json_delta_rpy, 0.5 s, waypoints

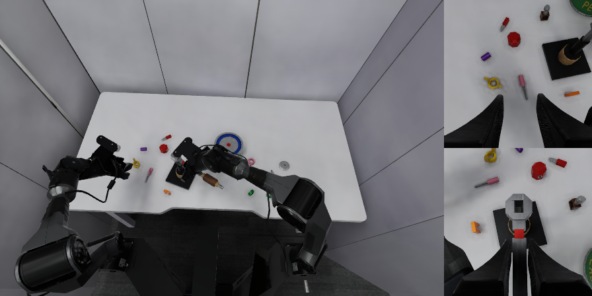R 283 91 149, 28 46 -84, 85 -53 -1, 14. L 269 307 176, 50 -29 -82, -50 -87 1, 32. Camera -89 -22 936, 50 -1 -87, 2 -100 2

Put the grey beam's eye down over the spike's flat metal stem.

{"right": {"position": {"x": -0.4, "y": -0.2, "z": -3.4}, "rotation": {"roll": 0.0, "pitch": 0.3, "yaw": -0.4}, "grip": 0.00}, "left": {"position": {"x": -0.5, "y": 0.4, "z": 0.3}, "rotation": {"roll": -0.1, "pitch": 0.0, "yaw": -0.1}}}
